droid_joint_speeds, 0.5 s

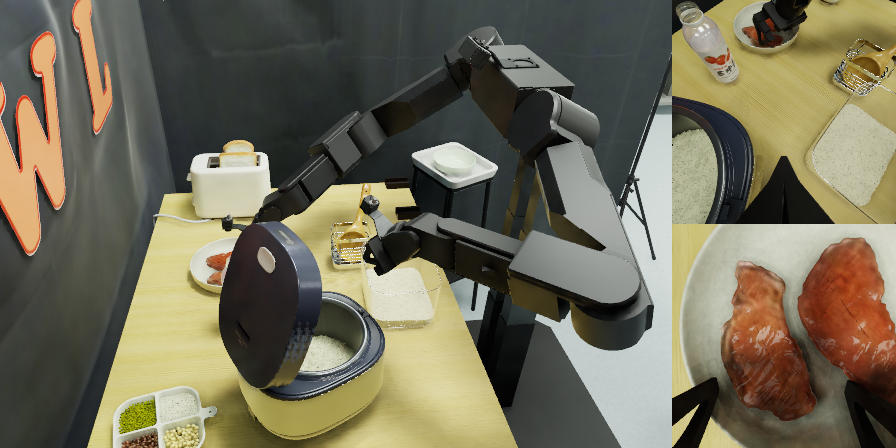R joints -54 7 75 -51 -82 -41 37, 596 -57 37, 42 11 -90, -6 -99 -15, 99. L joints 28 -72 -49 126 66 -1 -39, 338 212 243, 45 -55 -70, -77 -64 0, 0. Camera 498 1072 922, -9 -82 -56, -99 11 0

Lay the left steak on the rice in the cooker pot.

[-0.07, -0.22, 0.07, 0.42, 0.04, 0.12, 0.03, 0.18, 0.00, 0.00, 0.00, 0.00, 0.00, 0.00, 0.00, 1.00]
